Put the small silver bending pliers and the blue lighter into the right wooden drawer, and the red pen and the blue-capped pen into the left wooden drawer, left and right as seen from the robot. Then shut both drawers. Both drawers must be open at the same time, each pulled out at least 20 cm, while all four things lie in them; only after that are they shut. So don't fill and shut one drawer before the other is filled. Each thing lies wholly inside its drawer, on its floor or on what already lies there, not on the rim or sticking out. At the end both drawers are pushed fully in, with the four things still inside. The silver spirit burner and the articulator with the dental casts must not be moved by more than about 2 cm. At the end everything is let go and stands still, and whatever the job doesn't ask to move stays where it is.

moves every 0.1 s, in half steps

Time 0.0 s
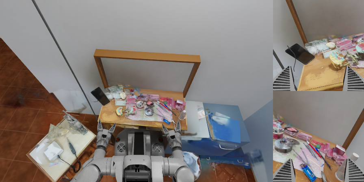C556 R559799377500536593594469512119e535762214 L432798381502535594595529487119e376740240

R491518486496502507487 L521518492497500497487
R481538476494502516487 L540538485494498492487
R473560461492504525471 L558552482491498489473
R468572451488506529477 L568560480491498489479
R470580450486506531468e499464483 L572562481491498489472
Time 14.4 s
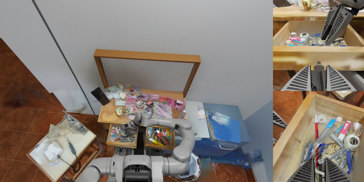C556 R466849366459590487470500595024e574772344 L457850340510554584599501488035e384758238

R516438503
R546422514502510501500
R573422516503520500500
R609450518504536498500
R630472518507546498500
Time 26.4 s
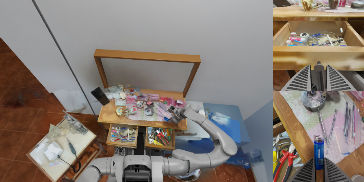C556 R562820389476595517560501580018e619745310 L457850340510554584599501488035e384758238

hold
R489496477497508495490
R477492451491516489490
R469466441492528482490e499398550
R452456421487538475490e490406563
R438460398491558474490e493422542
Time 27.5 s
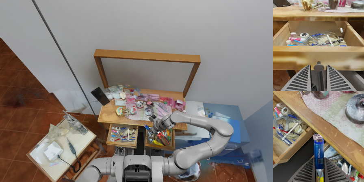C556 R518823369470594517578514562018e616728324 L457850340510554584599501488035e384758238

R597606359488606468490e481402534
R617626384490586475490e492444515
R608608419494562479490e491468516
R572576457498536487490e487488524
R520532489501510496490
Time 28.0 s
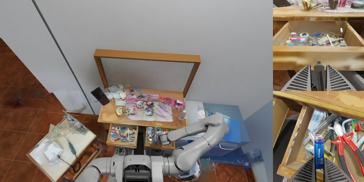C556 R529843352490597522598506520018e614719329 L457850340510554584599501488035e384758238

R500514497
R500508497500500500514
R502502501500500500511
R502500501500500500508e494484510
Re494484510
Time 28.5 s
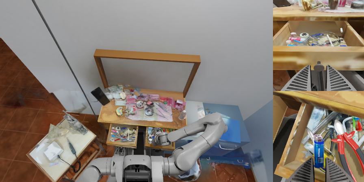C556 R529845351490597522598506520027e612718331 L457850340510554584599501488035e384758238

hold
hold
hold
R497472492495502503500
R495442488488504505500
R476440455485504508500
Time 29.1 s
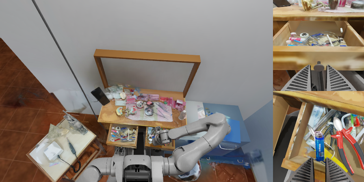C556 R530840348489598517598508517027e613714328 L457850340510554584599501488035e384758238

R459450422484506512500
R466500420486504509500
R478542441490502505500e486524531
R492562464492502501480e477526544 L502500515
R499566492496500499480 L504500532
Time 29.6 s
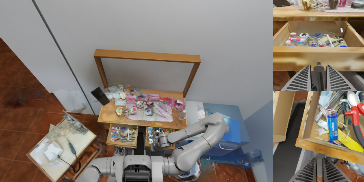C556 R523843334483598507598516513008e613717330 L457851342510554584599501488035e385759239

R502540523500500500494 L507500556
R504516535500500500505 L508498576
R509502566508500497505 L511496594
R511500597515500495505 L510494604
R513500613519502493500 L510492610
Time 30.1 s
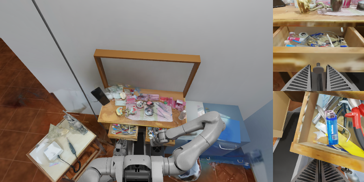C556 R524847346485598511598514513003e610718334 L459851359510555583599500488035e387768244

R514502618519502493500 L510492610
R512502617518502492500 L511492606
R513502613517502493500 L510492601
R511502581512500495500 L508492579
R508502558508500497500e479482521 L505492558
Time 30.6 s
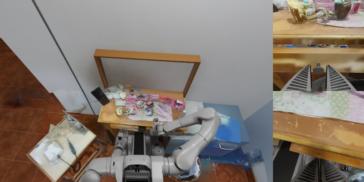C556 R527847374491596526599506512003e606716340 L462851383510554584599501488035e392781256

R501502533e480478520 L502496534
R502498525 L502496523
R501498517 L501498514
R501498511 L502498510
R500498506 L500500506
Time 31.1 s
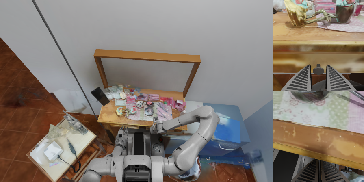C556 R528848378491596527599506512003e603714342 L463850387510554584599501488035e393784259

R499498504e492488506
R499498504e492488506
R500498506
R500498506
hold
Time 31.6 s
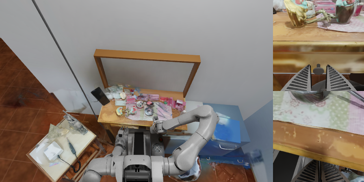C556 R528847379491596527599506513003e603713343 L463850387510554584599501488035e393783258

hold
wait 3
R497488476 L497488473
R494476452 L494474447
R493474441 L491470434
R495474445 L491474434
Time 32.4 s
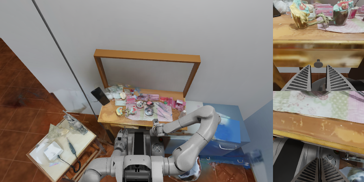C556 R527843371491596528599506512003e604711341 L462845378510553584599501488035e390778253

R498484466 L496486459
R498494487e496488502 L499498483
R501500496e495490503
R498500493
R499502492
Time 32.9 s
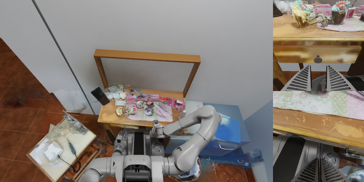C556 R526841369491595528599506512003e604710341 L461845375510554584599500488035e388775250

R499502492
R501502493
R500502494
R501502496
hold
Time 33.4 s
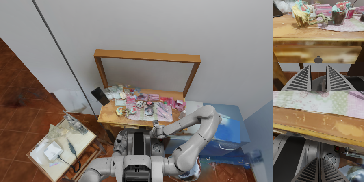C556 R526842368491596528599506512003e604710341 L461844375510554584599500488035e388775250

hold
hold
hold
hold
hold
